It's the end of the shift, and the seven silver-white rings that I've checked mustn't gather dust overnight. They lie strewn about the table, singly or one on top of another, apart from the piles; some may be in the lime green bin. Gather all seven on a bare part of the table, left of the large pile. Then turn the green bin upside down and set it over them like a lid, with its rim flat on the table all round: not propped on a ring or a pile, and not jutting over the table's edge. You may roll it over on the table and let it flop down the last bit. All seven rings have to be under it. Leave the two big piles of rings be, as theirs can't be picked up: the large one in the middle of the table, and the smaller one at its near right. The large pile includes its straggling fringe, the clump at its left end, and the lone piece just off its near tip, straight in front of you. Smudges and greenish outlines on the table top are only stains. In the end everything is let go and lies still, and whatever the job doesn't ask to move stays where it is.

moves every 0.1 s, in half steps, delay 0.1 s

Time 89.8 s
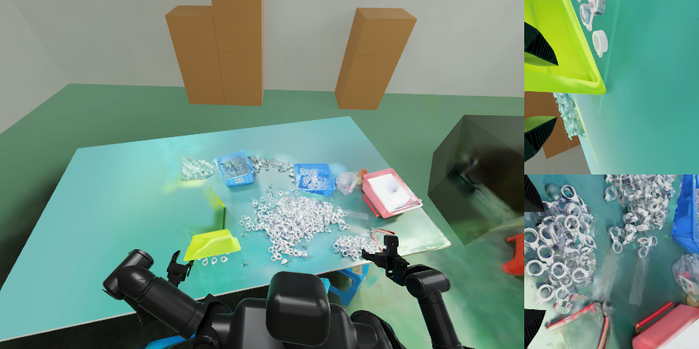C549 R635768358499574567600500502094e641726240 L402777357497548588406469514055e398670299

L507532447484500506500
L510534452488500504500
L510540456492500502500
L508544462494500501500
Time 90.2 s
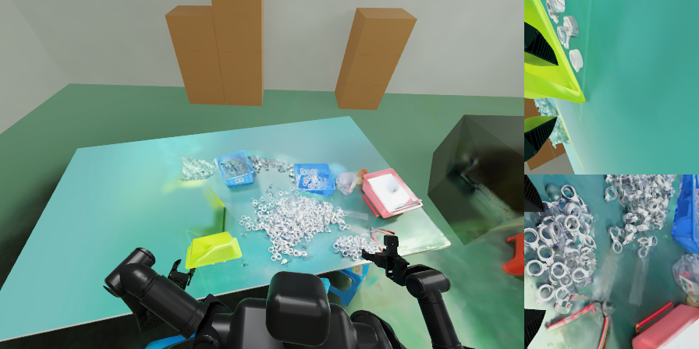C549 R635768358499574567600500502094e641726240 L403783347495556583407466517055e399671300

L507536461
L506524458
L505512448
L504502443
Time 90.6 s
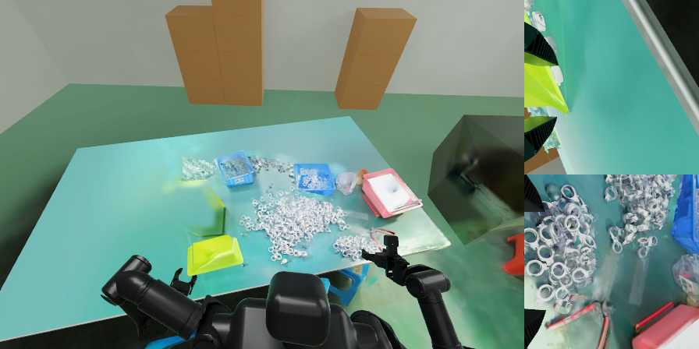C549 R635768358499574567600500502094e641726240 L405789339496557582408466518055e395676296

L504484450
L505466460
L504454469
L503452473
